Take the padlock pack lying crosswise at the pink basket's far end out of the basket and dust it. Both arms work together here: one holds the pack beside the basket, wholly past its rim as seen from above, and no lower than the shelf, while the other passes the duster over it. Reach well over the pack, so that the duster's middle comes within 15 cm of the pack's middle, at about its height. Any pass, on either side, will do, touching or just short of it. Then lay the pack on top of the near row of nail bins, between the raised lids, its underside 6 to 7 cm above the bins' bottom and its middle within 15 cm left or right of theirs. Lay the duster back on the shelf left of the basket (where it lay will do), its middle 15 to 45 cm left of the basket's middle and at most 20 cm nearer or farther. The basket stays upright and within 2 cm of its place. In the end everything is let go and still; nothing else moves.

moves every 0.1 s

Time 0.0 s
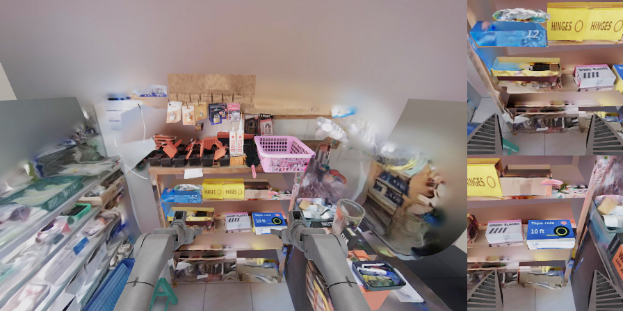C522 R566662411501565576600500498119e554602265 L449663412499565576600501501119e440603265 E500521

R508486503502499500500 L508493493499501495460 B500500498 E500503
R516473505505497500500 L516487486498502489460
R526462507507496501500 L524481478498502484461
R530456507508495501500 L529479473497503481486
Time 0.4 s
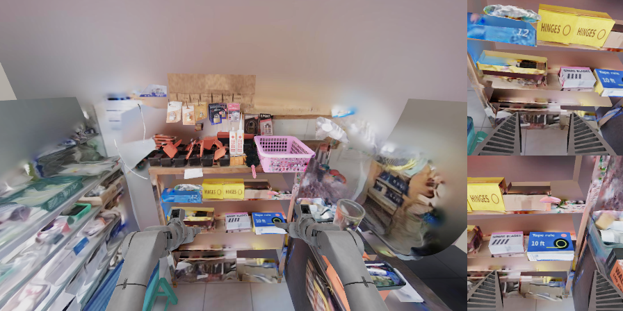C522 R571652413498560580600501502119e559603265 L455658408509566575599487499066e440603263 E500521

R532451508509495500500 L531478472497503480495
R531451509509495500500 L531477472497503481500
R531450509508495500500 L532477472497504480500
R530450509508496500500 L532477472497504480500
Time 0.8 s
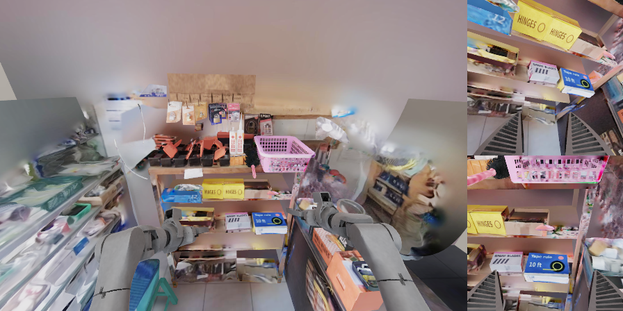C522 R583633416491550586599501510119e571603265 L467648396532563571591459495060e442604258 E500521

R528447507506498499500 L531477472497503480500
R526446504504499499500 L532476472497503480500
R523445499500501500500 L526478469496503481500e469496479
R521446495496503500500 L528478467495504479500e474496479
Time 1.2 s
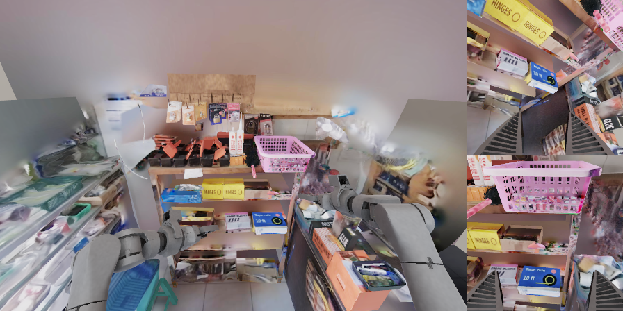C522 R594610417490547587599501511119e581599272 L482636385554552566574433492060e437604252 E500521

R518443492493505500500 L529478466495504478500e483497479
R520440487492507499500 L528478467495503479500
R515462494495505497500 L513492482497501489500
R521457488491508497500e572446521 L515492483497502489500
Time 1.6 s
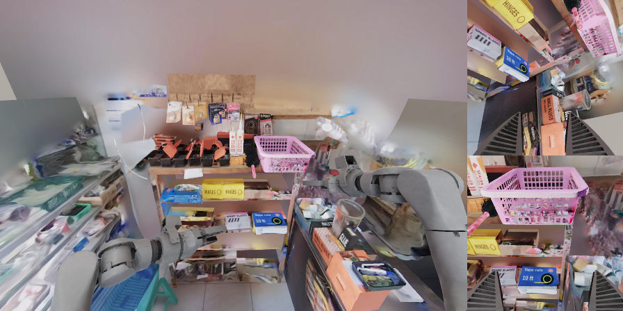C522 R597595416493552585600502506119e594590281 L492627375568540561555417493060e434603245 E500521

R526442482487510497500e572429531 L524482477497503483500e496498483
R528434478485511497500e582411525 L528481472496503481500e496498479
R534426474484513497500e597384509 L527483472496502481500
R540429473485514497500e591382500 L528482472496503481500
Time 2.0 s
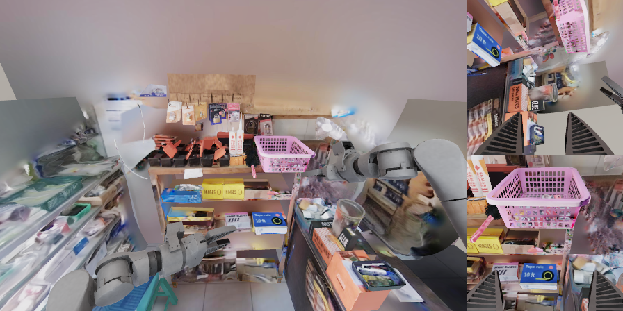C522 R592584415494557582600501507119e610576286 L503618364579522557531405495060e434603238 E500521

R551439471485516498500e580385493 L530479472496503480500e499497480
R556456473487517499500e562404486 L527481475497503482500e492495481
R556468479491516499500e543429483 L518488479496502486500
R544475491498511498500e524458485 L513492485497501490500
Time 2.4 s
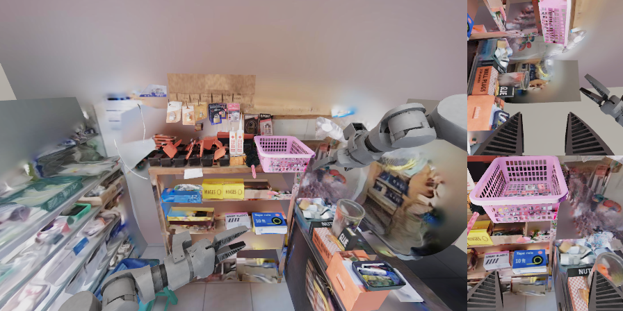C522 R603573408504568574600500494119e627551284 L513609355585505553507400498060e433602232 E500521

R519484500502504499500 L511494490498501493500e489495492
R503496500 L506498495499501496500e486495496
L498504499
L498503500
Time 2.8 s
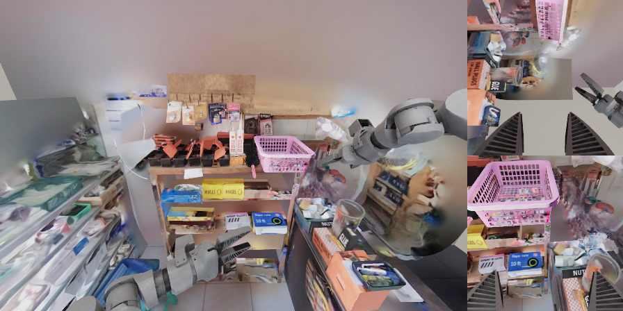C522 R605571408505567574600500493119e629548282 L516608353586501552502400499060e431601231 E500521

R501498501 L499502500
R501498501 L499502500
L499502500
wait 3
B505499501
B510498502
B514497504
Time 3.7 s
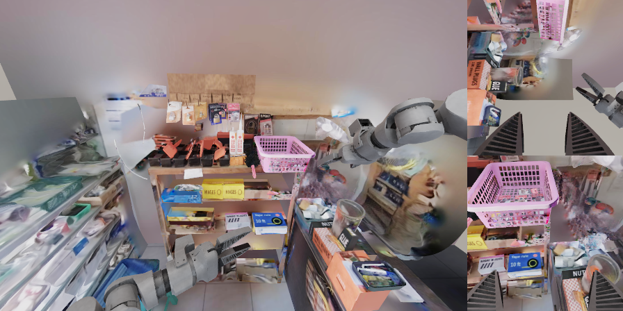C522 R606570408505567574600500492119e629548283 L516608353585501552502400499060e431601231 E500521

B518496504
B520495504
B521495504
B521495504
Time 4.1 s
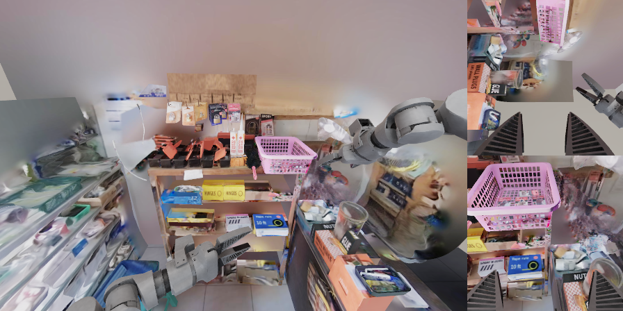C522 R602570413505567574600500493119e626547287 L512608357585501552502400499060e428601234 E500521

B521495505
B521494505
B520494505
B520494505
